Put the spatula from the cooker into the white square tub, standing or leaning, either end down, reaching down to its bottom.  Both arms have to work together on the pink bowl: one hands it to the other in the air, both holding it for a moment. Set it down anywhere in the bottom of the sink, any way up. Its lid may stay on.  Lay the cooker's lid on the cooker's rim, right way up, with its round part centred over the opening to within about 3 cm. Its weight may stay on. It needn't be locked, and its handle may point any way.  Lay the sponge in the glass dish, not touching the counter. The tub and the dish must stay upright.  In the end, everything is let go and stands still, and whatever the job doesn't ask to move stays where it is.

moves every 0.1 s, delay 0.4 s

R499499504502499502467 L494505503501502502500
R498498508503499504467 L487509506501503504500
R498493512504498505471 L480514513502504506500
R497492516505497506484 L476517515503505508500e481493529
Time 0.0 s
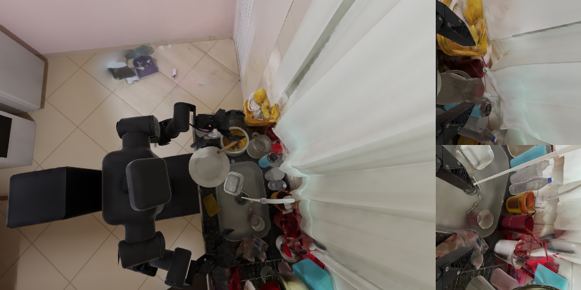C578 R531749178577557530538497408108e408739166 L541717318596526497497499400109e420747317

R498491516506497506500 L474519518504505509500e477490533
R498491517506497506500 L473518520504505508500
R498492516506496503500 L473518517503505508500
R499495506502499505500e511478455 L484511512502502505500
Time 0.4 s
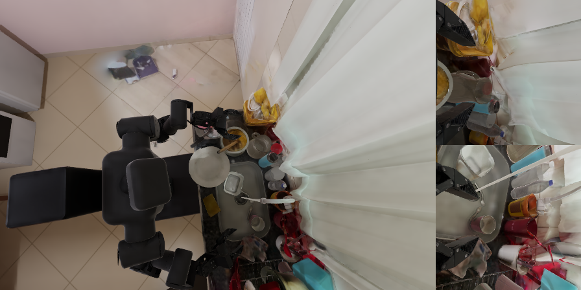C578 R529749182570562535540507409076e414739165 L534722320593535490489500401109e415745322

R499495505502501507500e519471444 L484511511502503505500e480487521
R496490506503500509500e522466440 L478516511502506507500e471480528
R493485511506499511500e527468446 L474521520504505509500
R491481515508498512500e526466449 L473521517503505509500
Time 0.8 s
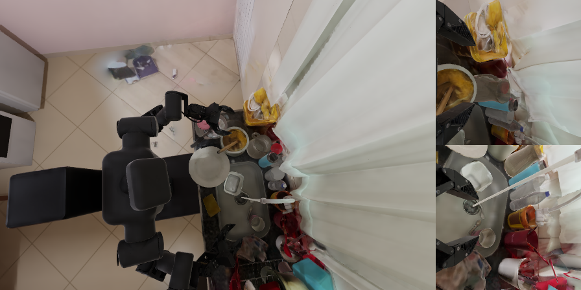C578 R528748190565561545545517412075e420739160 L525729326589544486483503401109e406740333

R490479516509498512500e523462450 L473520516503505509500
R491480516510498513500e518459452 L473521516503505509500e465466524
R491486515509498513500e514458457 L473520516503506509500e465462524
R493495513507498512500e510464467 L471522518504506510500
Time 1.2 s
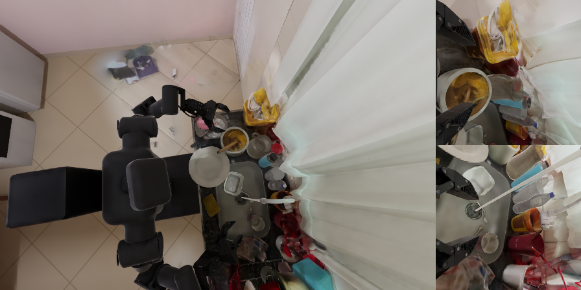C578 R527748194559565548545523413075e425732148 L516735330582553479474503404109e396732342

R493500513505497509500 L472522518504505509500
R494500514505497508500 L473521516503505509500
R495497515505497508500e510478485 L472521515503506509500
R496496515505497508500e511477485 L473520516503506509500
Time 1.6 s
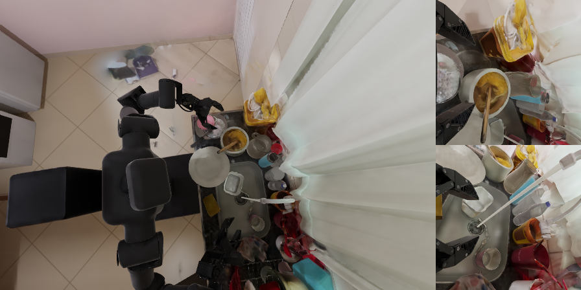C578 R524742201548566558543540419075e430720134 L505743335573564475464503407109e384721350

R494498514505497508500 L472522516503506509500
R494498514506498508500 L472521516503506509500
R495496515506498507500 L471521515503506510500
R496496515505497507500 L473520515503505509500
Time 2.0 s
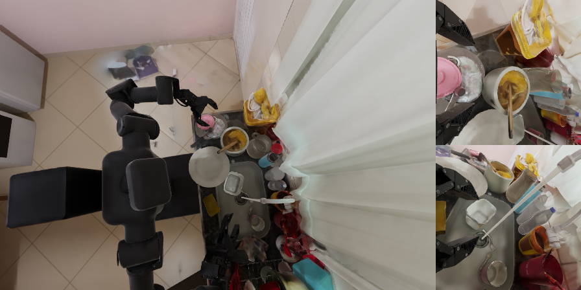C578 R522740207538566565541551424075e434712128 L495751341562573471456502410109e376710353

R496495515506497508500 L473519515503506509500
R496496514505498507500 L474518514503506508500
R497497511504498506500 L479515513503504507500
R497497509503498504500 L483513510502503506500
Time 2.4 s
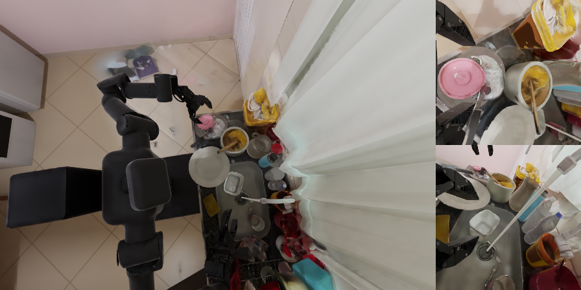C578 R519739213528563572537562431075e439707125 L484758347551581469448500414109e371700355

R500498505 L491507506501502503500
R499499505502499502500 L492506505501502502500
R499498505502499503500 L492505505501502503500
R499498504502499503500 L491506505501502503500
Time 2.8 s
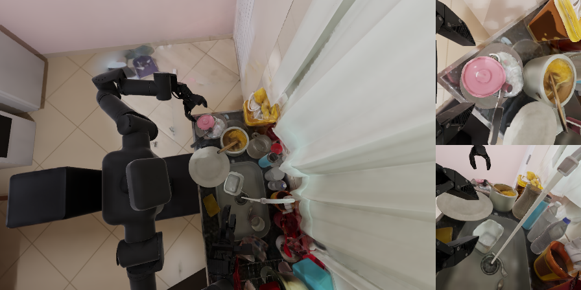C578 R518737218521561577534569436075e443703124 L476765351540586469443497418109e370694357

R499499503 L493504505
R499499503501500501500 L494504504500501502500
R499499504501500501500 L494504504501501502500
R499499504501499502500e504494498 L495504504501501502500
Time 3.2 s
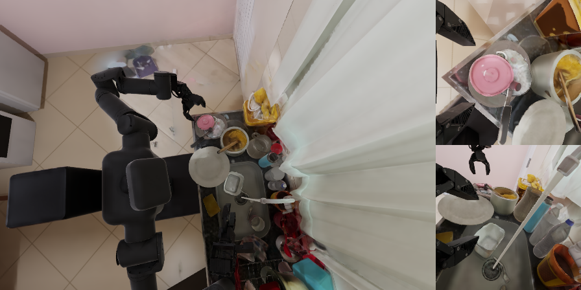C578 R517736220518559579532572438075e445702124 L473767353536588469440496420109e369692357

R499498503e505493498 L495504503501501502500
R501499501 L497502503
L498501501
hold
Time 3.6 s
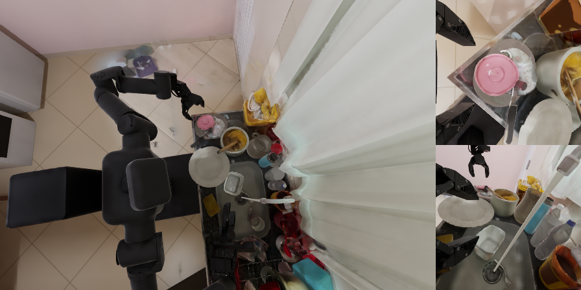C578 R516736222516558580531574440075e445701124 L470768354534589469439495421109e369691358

hold
hold
L504507498
L507514495
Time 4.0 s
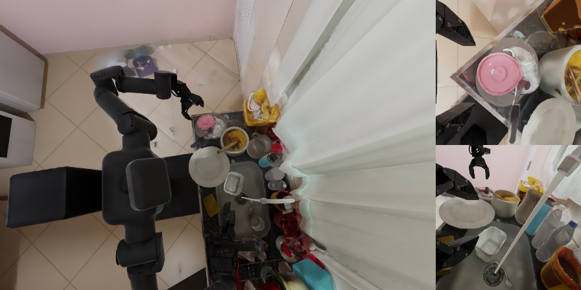C578 R517736222516558580531574440075e446700123 L469769354533589469439495421109e370691358

L510521489
L510523488
L507518490
L506515492
L506514493
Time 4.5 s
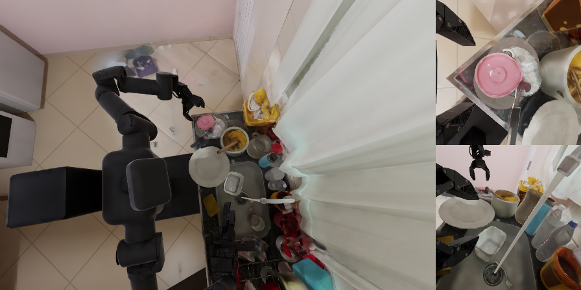C578 R517736222516558580531574440075e446700123 L472774353533590470439496421109e372692360

L505512493
L504510494
L504508495
L503504497
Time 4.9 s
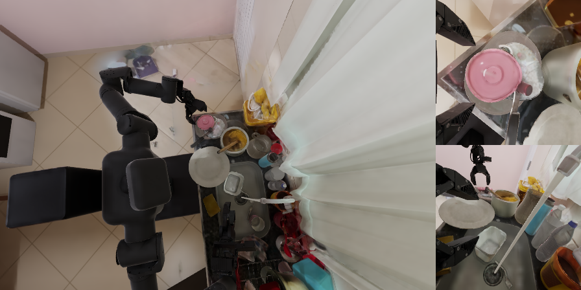C578 R517736222516558580531574440075e446700123 L474781350533590470439496421109e376694362

L504501496
L505499495
L506498494
L507498494
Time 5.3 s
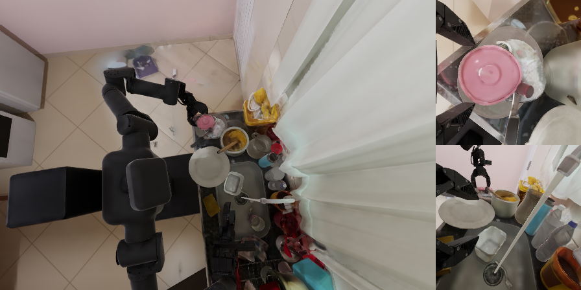C578 R517736222516558580531574440075e446700123 L476784349533590470439495421109e378695363

L504499495
L502499497
L501500498
hold
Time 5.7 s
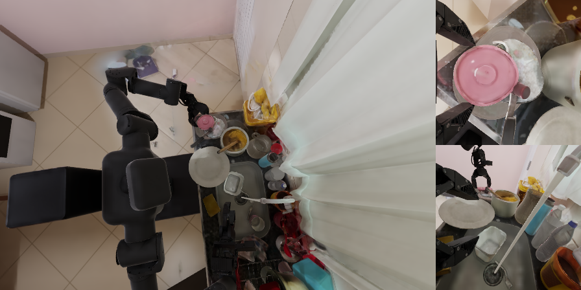C578 R517736222516558580531574440075e446700123 L478783348533590470439495421109e379696364

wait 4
L500500500500500500477
L500500500500500500477
L500500500500500500480
L499500500500500500480
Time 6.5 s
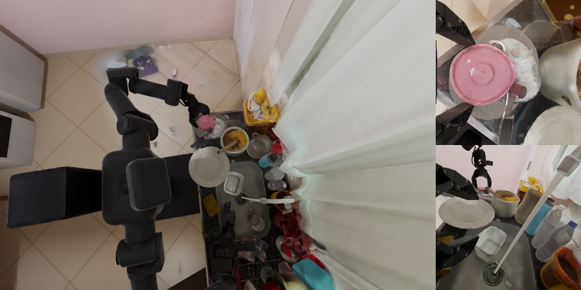C578 R517736222516558580531574440075e446700123 L478783347533589469439495421109e380696364

L499500500500500500480
L498496501
L497492503
L498483505
L497476506
L499468504
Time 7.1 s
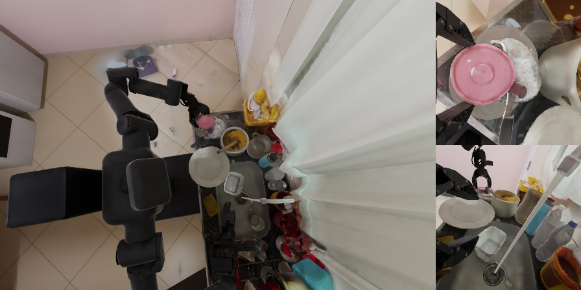C578 R517736222516558580531574440075e446700123 L478783347532589469439495421106e379696364

L500464502
L501461500
L500461500
L501476501
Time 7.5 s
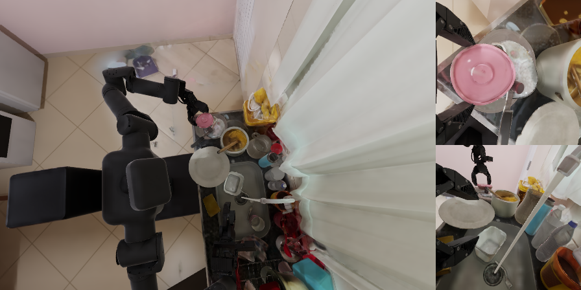C578 R517736222516558580531574440075e446700123 L476775348532590469439494421106e377694363

L502491501
hold
hold
L503494493498501499490
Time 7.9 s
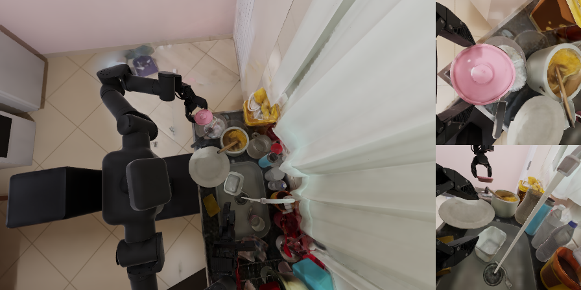C578 R517736222516558580531574440075e446700123 L476762348533589469439495421106e376693362

L506490486496502498490
L511484478495502496490
L513481473494502496490
L514479470493503496490
L514480471493503496490
